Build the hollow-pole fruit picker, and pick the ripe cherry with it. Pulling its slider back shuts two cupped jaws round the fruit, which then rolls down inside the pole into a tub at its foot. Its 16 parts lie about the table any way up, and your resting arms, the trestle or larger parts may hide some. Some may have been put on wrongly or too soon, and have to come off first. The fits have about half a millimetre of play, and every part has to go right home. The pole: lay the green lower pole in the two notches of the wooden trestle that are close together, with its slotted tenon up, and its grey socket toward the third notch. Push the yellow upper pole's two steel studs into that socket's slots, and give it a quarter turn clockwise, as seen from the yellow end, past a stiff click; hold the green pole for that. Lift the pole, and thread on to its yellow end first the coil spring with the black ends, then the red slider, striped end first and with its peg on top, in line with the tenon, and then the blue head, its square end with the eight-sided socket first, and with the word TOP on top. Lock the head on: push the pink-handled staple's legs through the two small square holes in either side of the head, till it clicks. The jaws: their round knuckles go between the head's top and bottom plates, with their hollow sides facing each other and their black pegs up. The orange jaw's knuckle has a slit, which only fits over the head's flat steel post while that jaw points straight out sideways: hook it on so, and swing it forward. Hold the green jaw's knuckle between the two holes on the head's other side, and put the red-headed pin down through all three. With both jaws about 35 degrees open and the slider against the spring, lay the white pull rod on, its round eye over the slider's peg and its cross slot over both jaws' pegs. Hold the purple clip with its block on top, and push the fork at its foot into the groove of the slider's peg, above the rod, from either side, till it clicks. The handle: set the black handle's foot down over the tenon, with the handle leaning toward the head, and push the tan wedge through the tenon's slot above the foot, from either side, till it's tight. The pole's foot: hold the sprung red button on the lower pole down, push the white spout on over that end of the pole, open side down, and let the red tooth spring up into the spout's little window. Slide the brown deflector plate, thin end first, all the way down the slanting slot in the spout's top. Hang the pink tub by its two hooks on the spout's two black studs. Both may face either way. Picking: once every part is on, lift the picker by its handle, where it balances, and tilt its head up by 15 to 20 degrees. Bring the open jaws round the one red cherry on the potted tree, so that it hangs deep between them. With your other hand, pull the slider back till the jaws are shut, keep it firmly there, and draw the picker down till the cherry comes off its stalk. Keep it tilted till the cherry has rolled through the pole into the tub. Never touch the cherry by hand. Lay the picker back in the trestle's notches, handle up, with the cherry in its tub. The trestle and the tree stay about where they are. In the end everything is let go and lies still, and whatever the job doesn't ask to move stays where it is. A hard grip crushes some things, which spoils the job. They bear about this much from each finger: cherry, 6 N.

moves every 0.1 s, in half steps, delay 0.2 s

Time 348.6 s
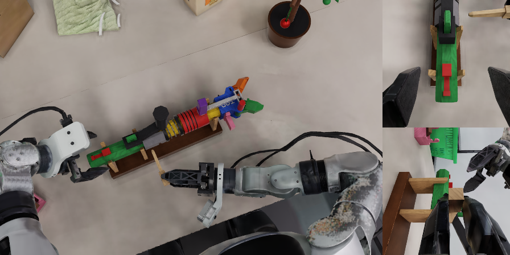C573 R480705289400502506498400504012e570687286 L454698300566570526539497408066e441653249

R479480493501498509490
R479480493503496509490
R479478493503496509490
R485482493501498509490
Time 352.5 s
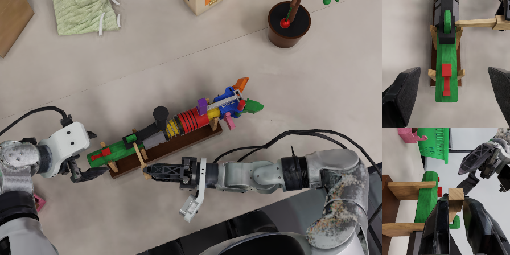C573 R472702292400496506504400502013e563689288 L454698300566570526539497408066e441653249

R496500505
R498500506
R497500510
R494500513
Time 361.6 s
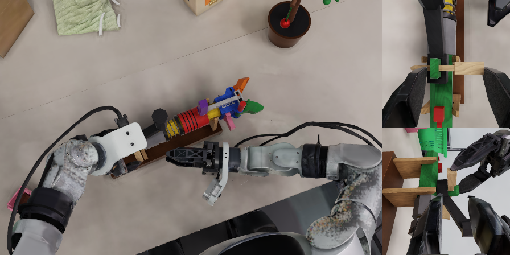C573 R483703299400495505505400503024e571683288 L469700302544584533539515409052e443643246

hold
L500500500500500500514
L500500500500500500514
L499500502500500500510
hold
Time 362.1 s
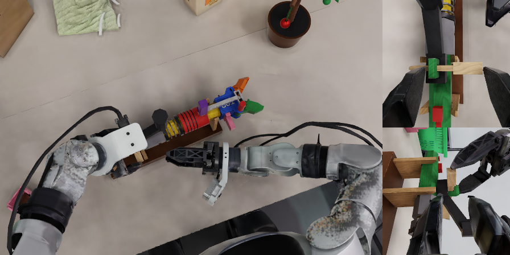C573 R483703299400495505505400503024e571683288 L470701302545584531538514408064e443643246

hold
hold
hold
L482472490
L469442477
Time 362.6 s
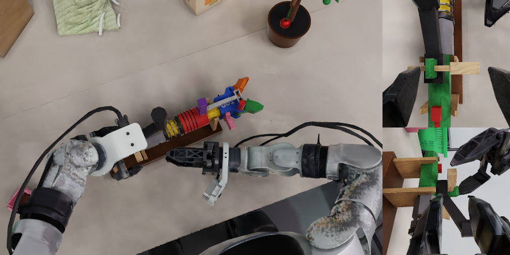C573 R483703299400495505505400503024e571683288 L469700302545584532538514409066e443643245

L473452479
L488486486
L496506492
L497504497
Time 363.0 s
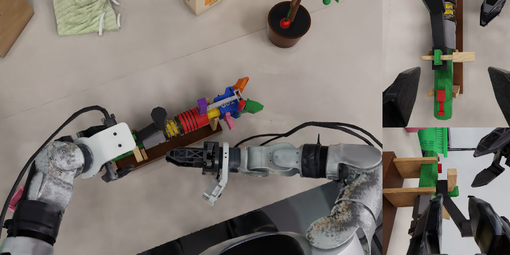C573 R483703299400495505505400503024e571683288 L466692300546583533539515409066e442641241

L497504497
L497504497
hold
hold
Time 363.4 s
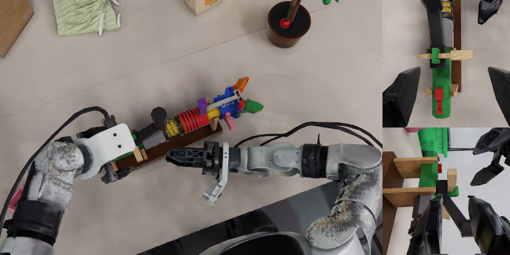C573 R483703299400495505505400503024e571683288 L466693299545583532539514409066e442641241

hold
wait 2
L482506490500510513500
L463512478500520525500
L452512472502528534500
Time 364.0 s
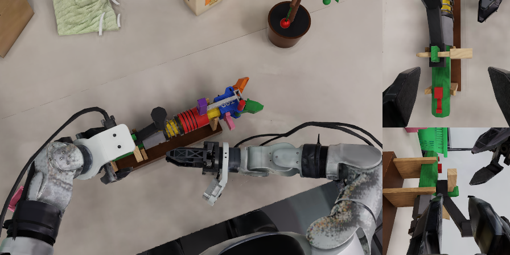C573 R483703299400495505505400503024e571683288 L465693299544584531537514408066e442642240

L449512471503528535500
L449514471501530536500
L449514471501530536500
L449514469501532536500
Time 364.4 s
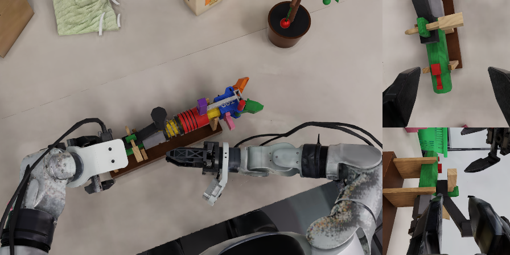C573 R483703299400495505505400503024e571683288 L456696293531592526519520404066e441642237

L447512470501530536500e492516474
L449514469501530536500e492518474
L452512472502532539500
L454508474502534539500
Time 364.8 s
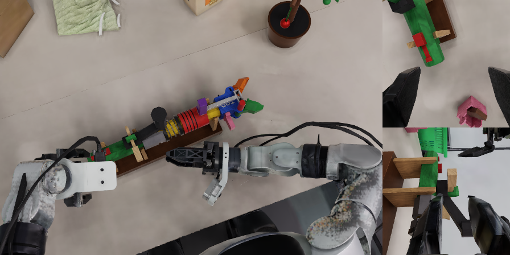C573 R483703299400495505505400503024e571683288 L447700287515597521499521402066e440644233

L452510472500534538500
L451514469499532535500
L451514469499534535500
L451516469496536532500
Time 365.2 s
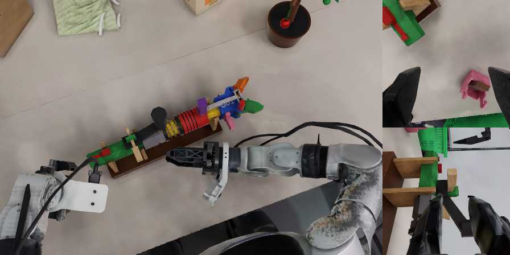C573 R483703299400495505505400503024e571683288 L438702281498598521477520405066e440646228

L452518467495538530500
L450520465492540525500
L449522462487540521500
L454524460482542515500
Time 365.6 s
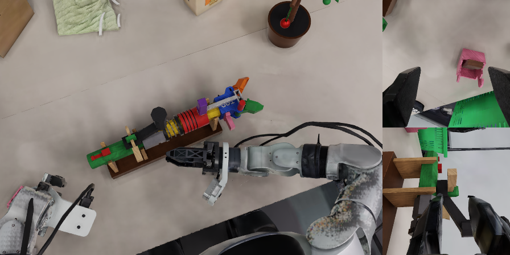C573 R483703299400495505505400503024e571683288 L429705275485597521454512412066e440648225

L457526459478542510500
L464526461474540502500
L466524462472538497500
L471524461471534493500
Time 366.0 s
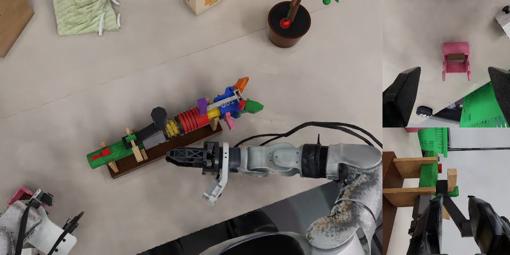C573 R483703299400495505505400503024e571683288 L421709269483597515434500425066e439648227

L469522458470534490500
L471522461470532490500
L471518461470530490500e500516552
L472516464471526491500
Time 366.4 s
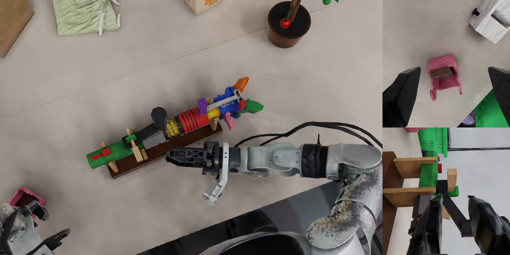C573 R483703299400495505505400503024e571683288 L416713263491600501419493442066e439648236

L473512468475522494500
L476506476480520496500
L481504479485512499500
L483504480487510500500
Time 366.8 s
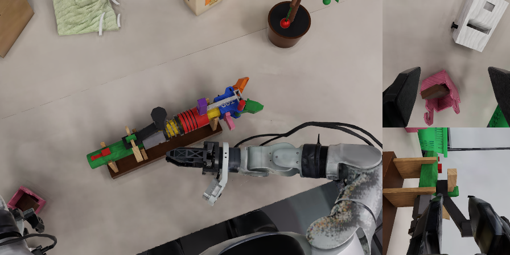C573 R483703299400495505505400503024e571683288 L413716259496599489410492457066e440650243

L485506481486508498500
L484508478484510499500
L480506477485512499500
L480504477485512499500
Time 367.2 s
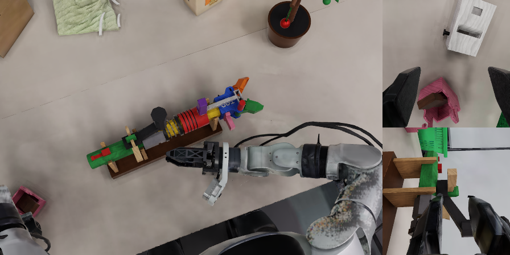C573 R483703299400495505505400503024e571683288 L412717257498598482407491464066e440652247

L483502480487508500500
L487500483491502503500
L489498488
L491498489
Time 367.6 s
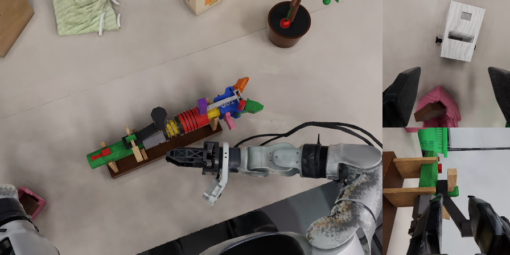C573 R483703299400495505505400503024e571683288 L410718256498597478405492470066e441654249

L493498489
L493498489
L494498492
L496498494
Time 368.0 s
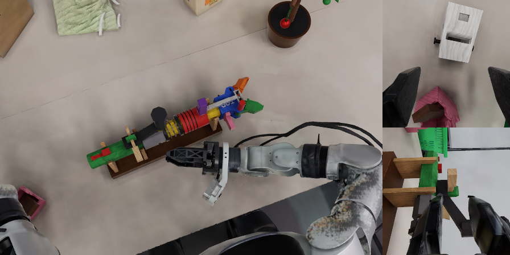C573 R483703299400495505505400503024e571683288 L410718255498597477405491469066e441654249

L499498497
hold
hold
hold
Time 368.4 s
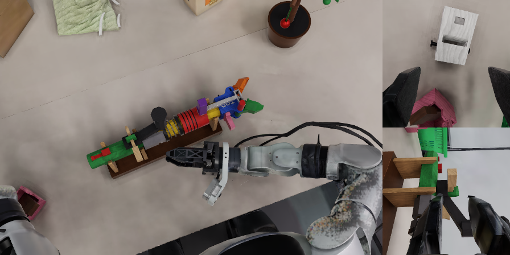C573 R483703299400495505505400503024e571683288 L409718254497597476405490469066e441654249

hold
L502512501504510493500
L503526499507520485500
L501534498505522485500
L499532496504518489500
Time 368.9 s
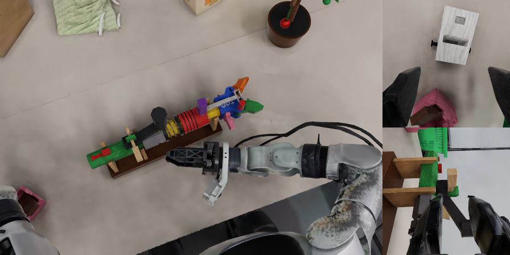C573 R483703299400495505505400503024e571683288 L410719254499597478404493473066e440655249

L496524499504512493500
L498518499504506495500
L498516499
L500516500
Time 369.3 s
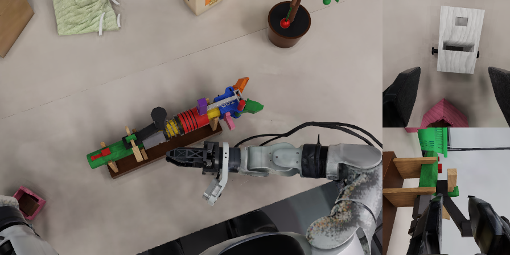C573 R483703299400495505505400503024e571683288 L410724253504598479402500482066e440657248

L502518501
L500516500
L499510502
L499504504
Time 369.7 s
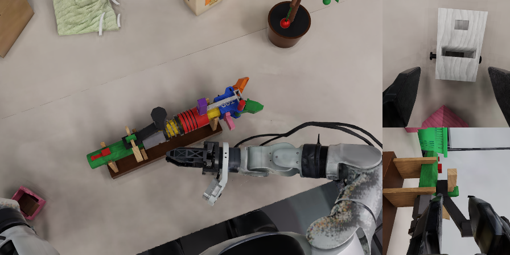C573 R483703299400495505505400503024e571683288 L410727253504598478402500482066e439659248

hold
hold
hold
L502502501502500501460
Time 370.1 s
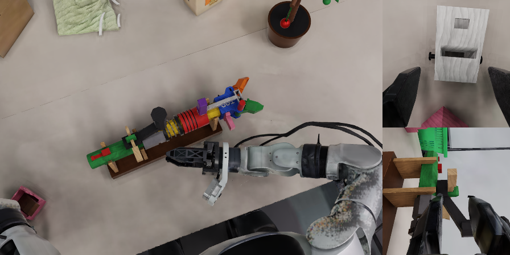C573 R483703299400495505505400503024e571683288 L410727253504598479402500482066e439660248

L502502501500500500460
L502500501501500498460
L500500500500500500463
L498500499500500500463
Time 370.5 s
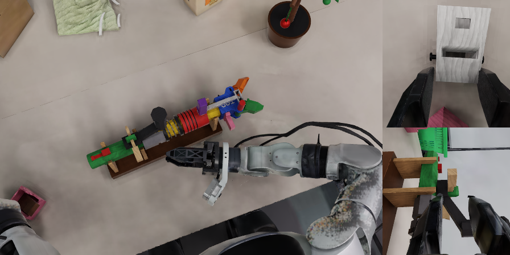C573 R483703299400495505505400503024e571683288 L410728253504598479402500482038e439660248

L499500497499500502463
hold
hold
hold
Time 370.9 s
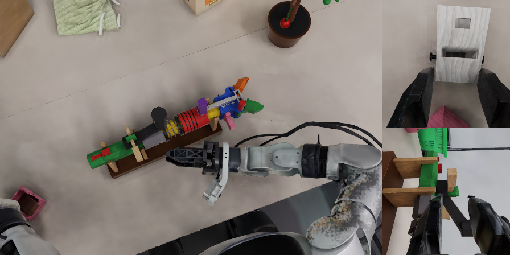C573 R483703299400495505505400503024e571683288 L410728253504598479402500482038e439660248

hold
R492484499508502494476 L506468508506490502490
R485468499517504487476 L510438516513482504490
R479460500522506484490 L518438523518474508490
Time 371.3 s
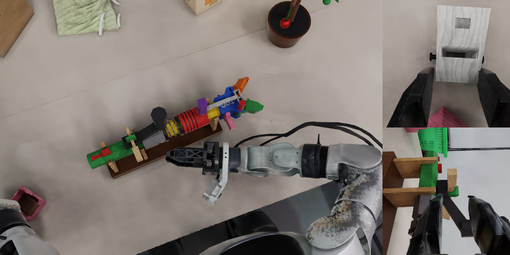C573 R483703299400497506503400502011e571683288 L410726254503598481402500481038e439657247

R477466501525506483500 L527460519518470508490
R477476501525506483500 L531474527520466509490
R477480501526506483500 L533476536524466510490
R477484501526506483500 L533476540525468508490
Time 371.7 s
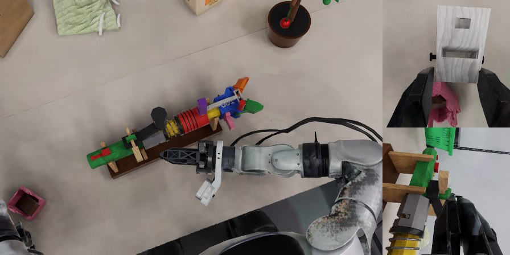C573 R479698299401507509492401489000e570681290 L411717257498600493408495462038e439651240

R479488501525506483500 L534474543527468509490
R479492501525506483500 L534474545527468509490
R478492503525506483500 L536476550527466507490
R478492503526506483500 L534478551525464506490
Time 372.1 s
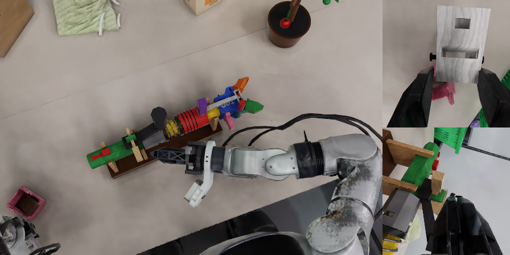C573 R475696299402517514480405476000e566680293 L415713261490599505419495441038e439649232

R478494503526506483500 L533476553526464504490
R480494502526508483500 L531480548521460500490
R480494504526508483500 L529482547518460497490
R480492504526506483500 L528486545515458494490
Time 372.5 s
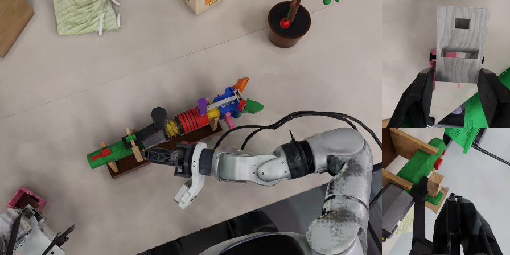C573 R471696299405525520469412464000e560679295 L420710267483597515435500424038e439649226

R479492506525506481500 L526486544513456492490
R479496508525508481500 L526488544510456489490
R479496508526508483500 L524490543508456488490
R480496508526508483500 L521494540506458483490
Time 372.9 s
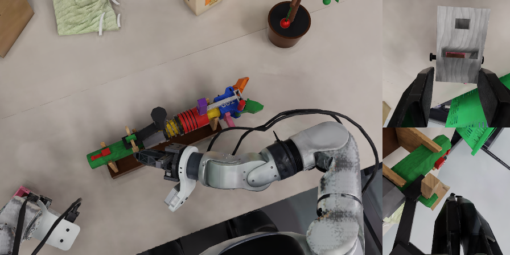C573 R468695299409533526458422453000e554677297 L423709273481597516458507409038e439649227

R480494510526508483500 L520498536502458480490
R480496508526508483500 L518498535501458477490
R480496510526508483500 L515498537501458477490
R480496510526508483500 L515498537502458475490
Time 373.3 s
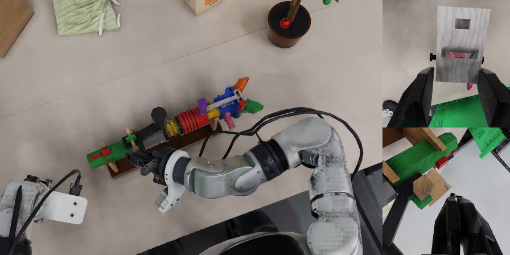C573 R464696299414539534448435445000e546675298 L426709279487599511483509402038e439648232

R478496510526508483500e457492497 L515498538502460475490e500514534
R480500510527508481500e458494493 L517496539502460473490e500516534
R479500512528508484500 L517494544504460474490
R477498513530508485500 L518488548506460475490
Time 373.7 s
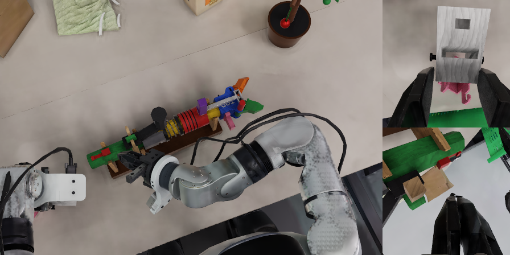C573 R461697299421544542440449438000e538673298 L428711282499600505509505401038e439650239

R480504510528508484500 L517494539502462473490
R486504510520508490500 L512494529504472482490
R492504512515506494500 L511492525504480487490
R492506510512504495500 L510492522504486489490
